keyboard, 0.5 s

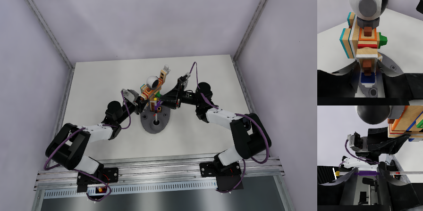R 9 731 459, -97 -1 22, 1 100 8, 43. L -83 815 517, 67 3 75, 75 0 -67, 31. Camera 974, -1 86 51, 100 1 0

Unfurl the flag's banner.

R> f16 s2 i1 x43 L> x4
